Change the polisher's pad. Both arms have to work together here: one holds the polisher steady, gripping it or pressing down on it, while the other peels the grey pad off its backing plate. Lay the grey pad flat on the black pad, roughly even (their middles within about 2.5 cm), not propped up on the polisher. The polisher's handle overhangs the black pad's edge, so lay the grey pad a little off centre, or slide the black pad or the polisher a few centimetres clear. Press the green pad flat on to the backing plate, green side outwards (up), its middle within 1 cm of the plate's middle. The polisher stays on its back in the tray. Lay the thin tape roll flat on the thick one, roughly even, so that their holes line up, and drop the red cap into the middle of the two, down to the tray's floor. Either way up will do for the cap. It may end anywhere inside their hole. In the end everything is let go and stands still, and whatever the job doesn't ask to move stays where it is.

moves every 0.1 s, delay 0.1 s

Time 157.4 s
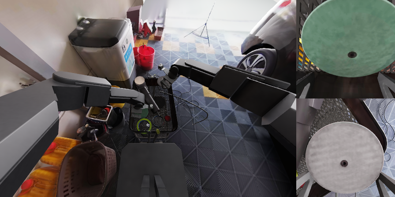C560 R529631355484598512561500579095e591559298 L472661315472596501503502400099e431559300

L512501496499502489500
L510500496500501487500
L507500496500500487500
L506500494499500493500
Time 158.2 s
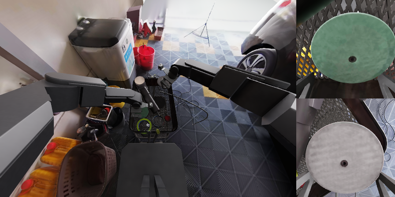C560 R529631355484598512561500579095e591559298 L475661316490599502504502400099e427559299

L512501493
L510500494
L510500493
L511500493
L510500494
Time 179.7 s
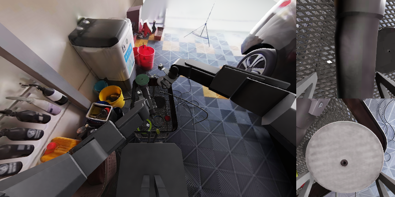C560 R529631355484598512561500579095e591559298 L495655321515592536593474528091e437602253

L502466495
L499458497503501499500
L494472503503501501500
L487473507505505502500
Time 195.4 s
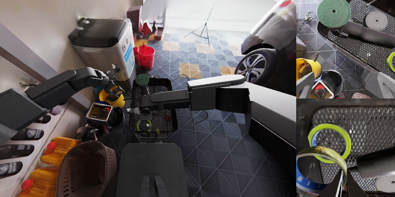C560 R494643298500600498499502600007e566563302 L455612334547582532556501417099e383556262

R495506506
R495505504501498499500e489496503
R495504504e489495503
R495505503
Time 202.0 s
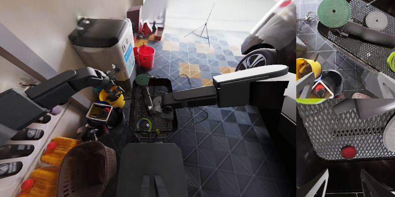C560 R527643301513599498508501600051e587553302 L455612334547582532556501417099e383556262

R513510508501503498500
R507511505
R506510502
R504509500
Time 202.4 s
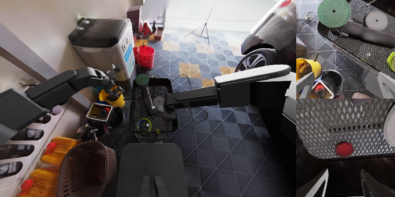C560 R531647303515599499511500599052e588553302 L455612334547582532556501417099e383556262

R502507501
R500507502
R501507501
R501506500
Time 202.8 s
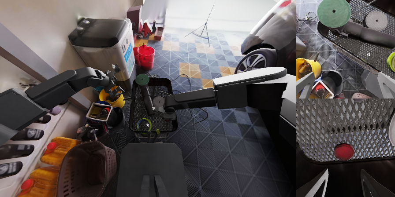C560 R532650303515599498511500599052e587555301 L455612334547582532556501417099e383556262

R501503501
hold
hold
hold
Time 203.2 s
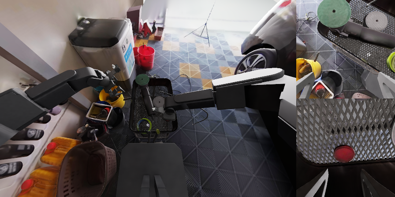C560 R532652303516599498511500599052e586556301 L455612334547582532556501417099e383556262

hold
R499507500
R498514498
R498517496
R500511496
R501507500e500507495
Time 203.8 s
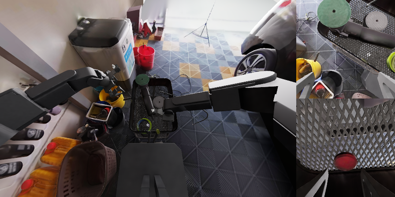C560 R531657302515599498510500599052e584559300 L455612334547582532556501417099e383556262

R501506502500501501500e501506495
R499508500
R500505502
R499504504
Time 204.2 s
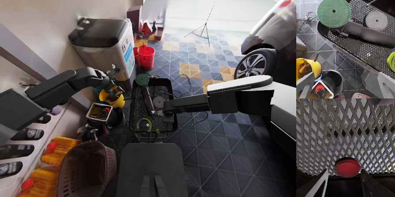C560 R532660302515599498510500599052e584562299 L455612334547582532556501417099e383556262

R498505503
R499505501
R500502501
hold
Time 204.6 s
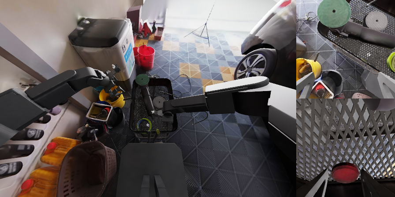C560 R531663302515599498511500599052e582563299 L455612334547582532556501417099e383556262

R499499502
R499498501
R499498501
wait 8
R498499500
R497499500
R497499500500500500495
R498499500500500500495
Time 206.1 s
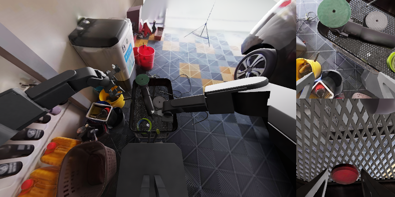C560 R531663302514599498511500599051e582563299 L455612334547582532556501417099e383556262

R499499500500500500492
R500499501500500499492
R500499501500500499492
R500499501500500500492
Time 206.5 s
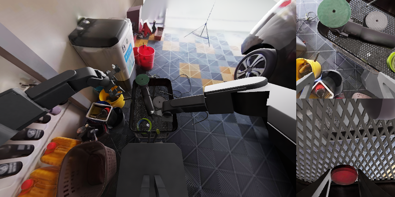C560 R530663302515599498511500599042e582563299 L455612334547582532556501417099e383556262

R501499501500501500495
R502499501500501500495
R502487501500500500506
R503475502
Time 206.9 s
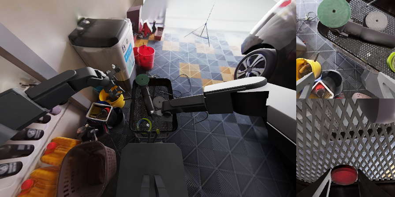C560 R530663302515599498511500599041e582562299 L455612334547582532556501417099e383556262

R498459501
R497448507
R486452503
R477461496500498503500e500487506
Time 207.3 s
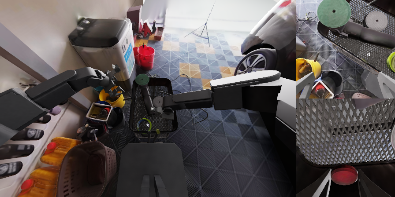C560 R530649304517599498512500599041e585557301 L455612334547582532556501417099e383556262

R468477487497496503500
R461488484497496504500
R455493484497496504500
R458496482496496503500
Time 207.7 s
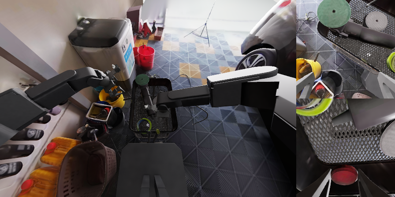C560 R519642301515599497509502600041e581555303 L455612334547582532556501417099e383556262

R462498483497496502500e466501508
R464499486497497502500e465499508
R479499493499497500500
R480498497499499500500
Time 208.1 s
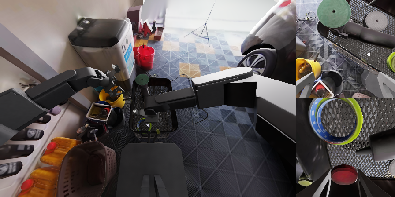C560 R504642293511599492504508600041e568558305 L455612334547582532556501417099e383556262

R480500495499499500500
R476500493499498501500e473495505
R477499491498497501500e474493505
R489500496500497499500
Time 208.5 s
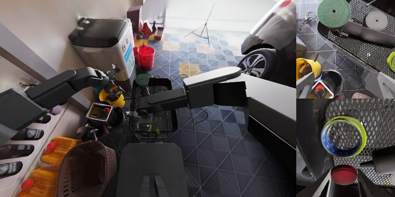C560 R495642290510599489503510599041e561559306 L455612334547582532556501417099e383556262

R496503504
R500507503
R499509501
R498508499e491498501
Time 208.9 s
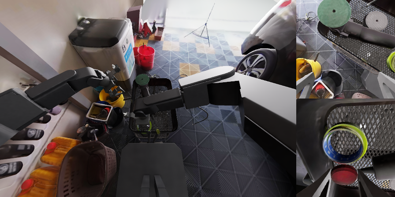C560 R493643291510599490503510599041e556559306 L455612334547582532556501417099e383556262

R498508497e491499500
R500507497
R499507499
R499506497
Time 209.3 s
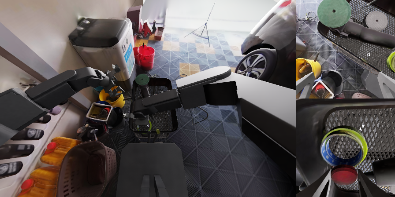C560 R491646291510599491502509600041e554559306 L455612334547582532556501417099e383556262

R500504496
R500501498
hold
hold
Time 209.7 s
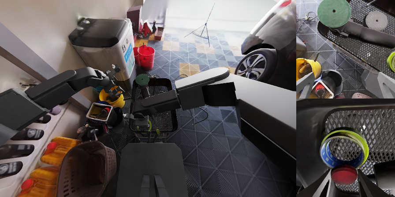C560 R491647290510599490502510600041e553560305 L455612334547582532556501417099e383556262

hold
hold
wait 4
R498505497
R496510495
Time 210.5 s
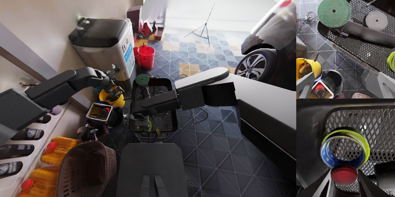C560 R491648290510599490502509600041e553560305 L455612334547582532556501417099e383556262

R496513493
R498508494
R500506498
R500506500e503508495
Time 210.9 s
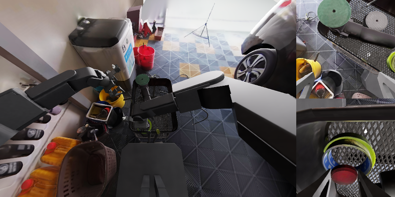C560 R490652288510599490502510599041e551562303 L455612334547582532556501417099e383556262

R500508499e502510493
R499506496
R500504501
R499504504
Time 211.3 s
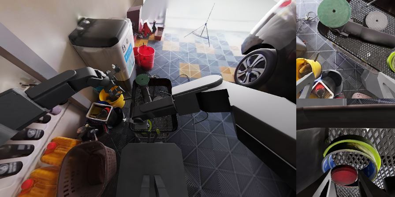C560 R490655287511599490501510599041e551565302 L455612334547582532556501417099e383556262

R499504503
R499502500
R499500499
hold
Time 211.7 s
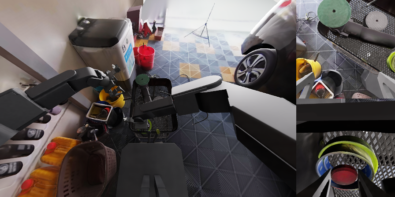C560 R490656288511599490502510600041e550566302 L455612334547582532556501417099e383556262

hold
R499500500499500501514
R499500499499500501509
R499499500500501500505
R499498500
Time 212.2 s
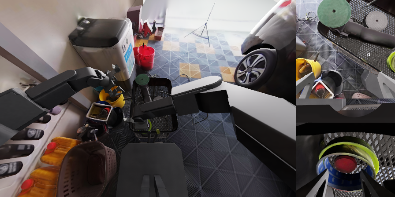C560 R490656288511599490501510599051e550566302 L455612334547582532556501417099e383556262

R499498500
R499498500
R499487500
R498477501
R497458499
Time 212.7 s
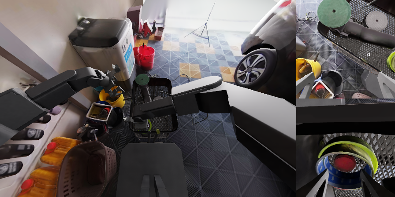C560 R490655287511599490502510599051e551565302 L455612334547582532556501417099e383556262

R499444503
R508443504
R518450502
R529464498499499501527e528466513
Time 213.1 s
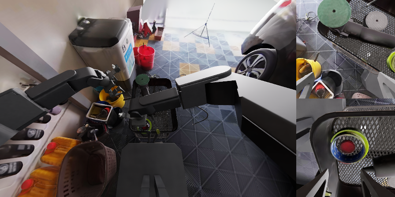C560 R490637288511599490502510600051e555557306 L455612334547582532556501417099e383556262

R533473499499499501527e528466511
R536479502501498498516
R524489498
R520493495499499499524
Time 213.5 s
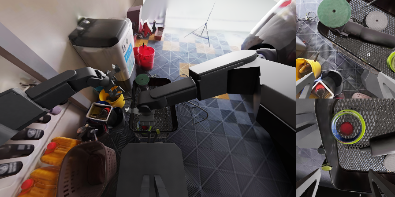C560 R499627290509599491502509600076e564547310 L455612334547582532556501417099e383556262

R520493495499499499524e511481504
R523492497499500499514e513479504
R523491503
R517493501
